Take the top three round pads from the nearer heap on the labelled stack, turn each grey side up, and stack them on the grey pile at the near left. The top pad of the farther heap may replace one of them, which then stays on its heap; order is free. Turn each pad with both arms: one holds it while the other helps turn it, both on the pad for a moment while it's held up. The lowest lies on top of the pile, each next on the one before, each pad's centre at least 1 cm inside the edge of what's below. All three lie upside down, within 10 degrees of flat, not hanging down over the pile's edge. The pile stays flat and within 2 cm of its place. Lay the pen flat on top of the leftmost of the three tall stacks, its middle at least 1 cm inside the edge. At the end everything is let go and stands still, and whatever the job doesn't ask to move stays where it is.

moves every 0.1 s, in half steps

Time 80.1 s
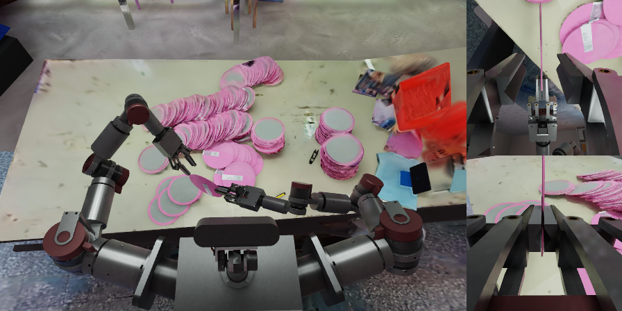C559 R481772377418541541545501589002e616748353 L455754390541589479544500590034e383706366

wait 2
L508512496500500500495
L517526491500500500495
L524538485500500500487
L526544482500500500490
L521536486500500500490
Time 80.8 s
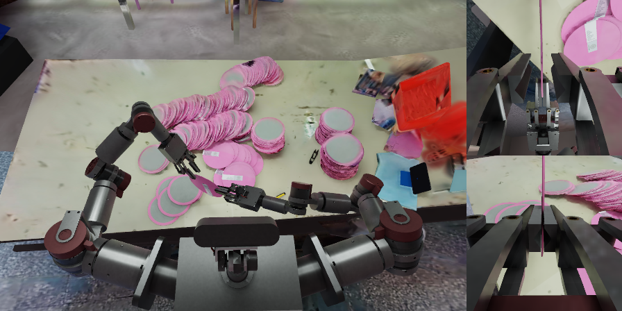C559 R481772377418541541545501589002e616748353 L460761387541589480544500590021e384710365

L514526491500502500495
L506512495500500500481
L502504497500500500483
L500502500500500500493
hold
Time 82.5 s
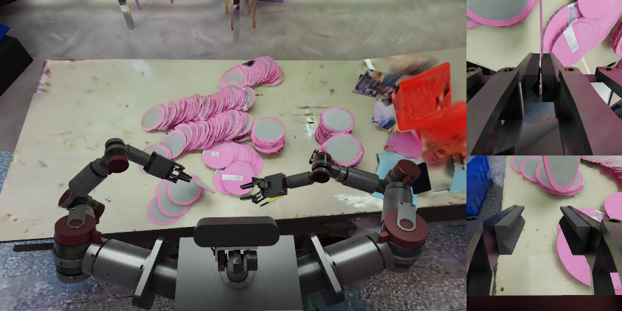C559 R509783378421562503498492600041e641729361 L449772388560579511550452572002e356730341

R618564540494446475513 L422562496549510472499
R618562530494448478508 L420564492548510474499
R613560524493462482509 L424564490545508474499
R558532509494484491506e485520493 L451546488522502484499
R558536507497486490500e486522492 L460542490515502484499
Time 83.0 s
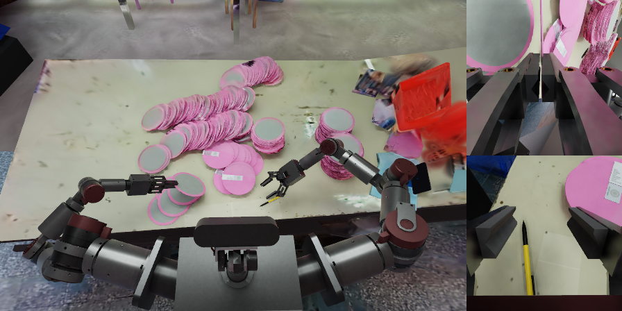C559 R534797385436573478464497593055e638730362 L433784388576557532544419540002e339738302

R542528502499488494500 L471526498523506487499
R548530506498490493500 L465546496522502481499
R566540510500484493500 L458560498533508480499
R557534508500488493505e482518494 L467556497521502479499
R536522505499492494505e480522493 L481536498512500481499
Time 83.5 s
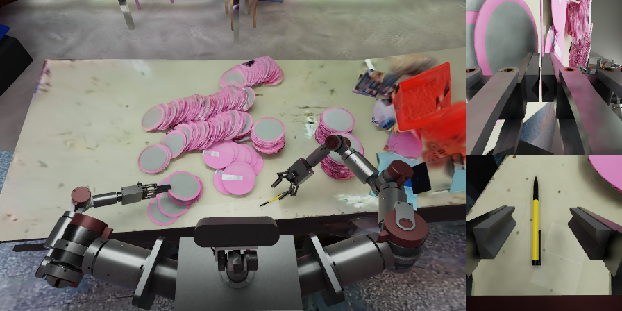C559 R548806387443577472454499589057e635732362 L424796388584537538534407516002e346747292

R517514498 L493516500506500492499
R503502500
R500498500
hold
hold
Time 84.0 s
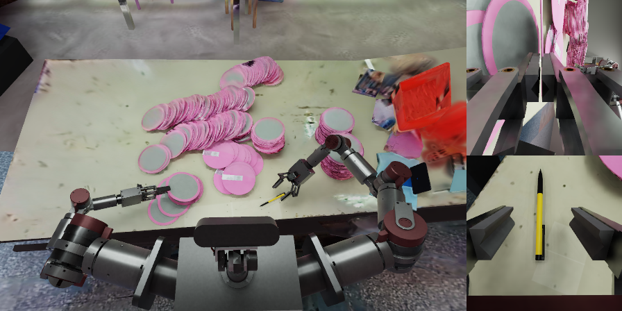C559 R549807387445578470453500588059e634734361 L423797388585535539532406514002e349749292

R487518490498500503476 L500510500500500500514
R474538478498502506476 L500522500500500500513
R473538477498502503471 L497528498496500509512
R479530481498500499485e475532483 L492528497491500518500
R487516490501498498470e477526485 L488530496492502524500
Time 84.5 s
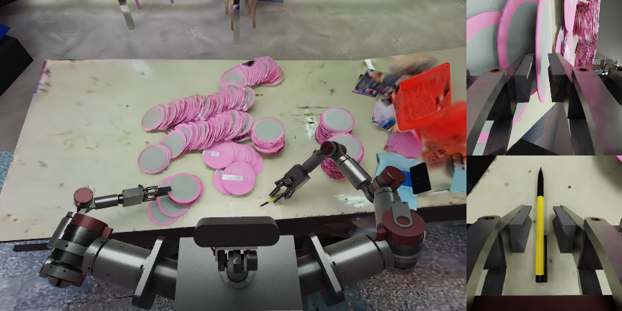C559 R544814383443577470453500588017e631738358 L423802388582543537538410518015e347748293

R496508492500498500477 L486530495491502526500
R500502497500500500489 L480520493492502524500
R500500500500500500491 L473510489494502521500
R500500500500500500491e490510493 L468498486493500520505
R500500500500500500491e489512491 L465490483493500520505
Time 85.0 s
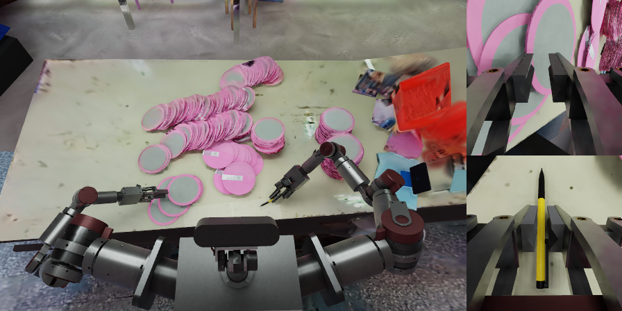C559 R544814383443577470453500588010e629741357 L417805385573560533554420526017e340741295

L471470488494502521514
L479450491493502522512
L488452499495502519512
L493462502499504514506
L498480503500502507500
